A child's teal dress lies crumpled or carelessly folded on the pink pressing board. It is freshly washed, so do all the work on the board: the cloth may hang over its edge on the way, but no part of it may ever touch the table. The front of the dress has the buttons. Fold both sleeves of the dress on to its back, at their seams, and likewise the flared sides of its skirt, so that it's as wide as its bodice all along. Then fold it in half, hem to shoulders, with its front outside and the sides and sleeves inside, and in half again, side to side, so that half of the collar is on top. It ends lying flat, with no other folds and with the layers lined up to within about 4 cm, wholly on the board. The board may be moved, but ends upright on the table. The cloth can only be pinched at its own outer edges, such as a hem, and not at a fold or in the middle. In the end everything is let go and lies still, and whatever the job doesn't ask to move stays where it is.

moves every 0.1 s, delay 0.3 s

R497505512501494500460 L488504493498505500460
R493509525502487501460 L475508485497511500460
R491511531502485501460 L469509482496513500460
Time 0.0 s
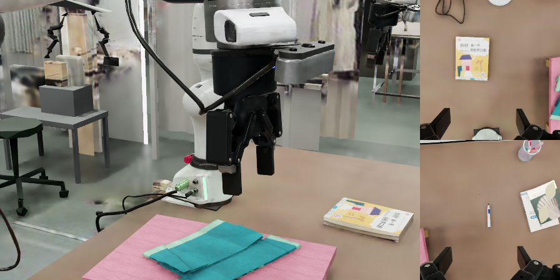C517 R514568417506599491451495413089e402525465 L613572642490599502452497413088e519525699

R488512539503483500467 L460510479494516500467
R484512543503481499484 L456510480493517499484
R483510540503482498490 L459508484493516499490
R482511541503482498500 L457509484493516499500
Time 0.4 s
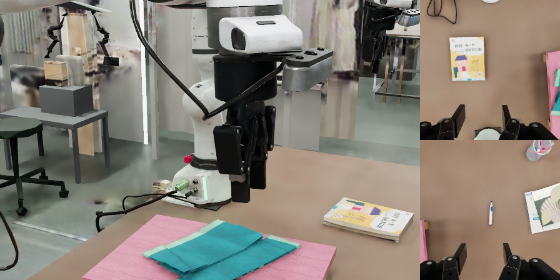C517 R514571421505600493460495408051e401525466 L609575637489599502445495417051e517524699

R481512542503481497500 L456510482493517499500
R483511538503483497500 L460509483493515499500
R483513540502482497500 L459510482493516498500
R482513541503481497500 L458511481493517498500
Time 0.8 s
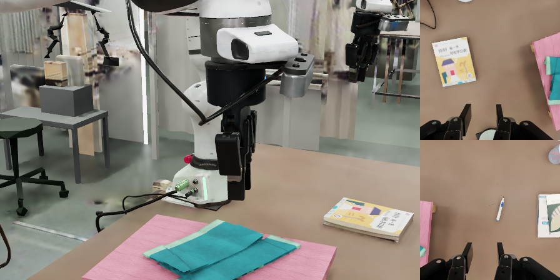C517 R511574432505600497479498402038e396524469 L598578631489599499432492427038e511523702

R484512538503483497500 L461509484493516498500
R483512540503482497500 L459510483493516499500
R483512541503481496500 L457510482492517499500
R484511538502483496500 L461509484493515499500
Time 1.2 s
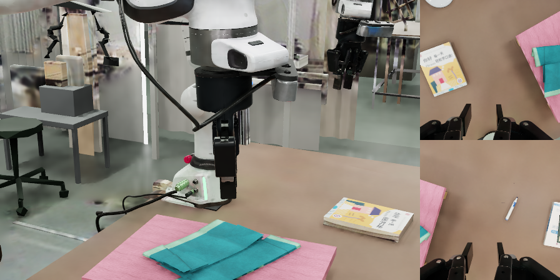C517 R508578443506600501497501400038e391523473 L587582624489599496421489439038e504523705

R483512539502483496500 L460509483493516498500
R483512541503482496500 L459509482492517498500
R484511537503483496500 L462508483492515498500
R484512538503482495500 L460509483492516498500
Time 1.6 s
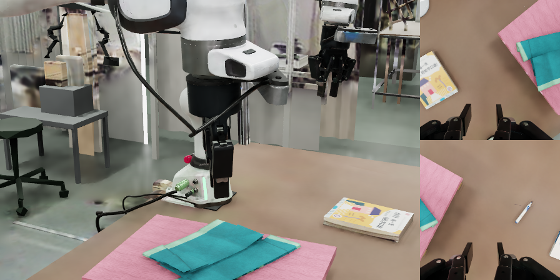C517 R505582453506600504516503401038e386523475 L576585618489599493413487453038e499523708

R483512539503481495500 L459509482492517497500
R484511536503483495500 L462508484493515498500
R483511538503483495500 L460509483493516497500
R483511540503482494500 L459509482493517497500
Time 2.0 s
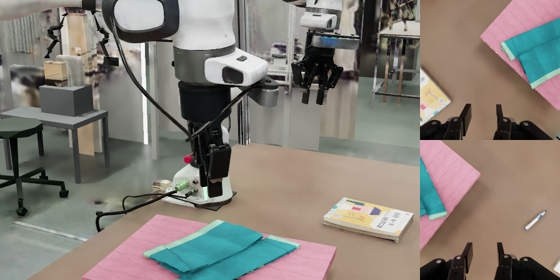C517 R502586464506599508534505406038e381524477 L566588612489599490406486468038e495524710

R484510537503483495500 L463508484493515498500
R484511538503483494500 L461508483492516498500
R484511539503482494500 L460508482492517498500
R485510536503483494500 L464507484492515498500
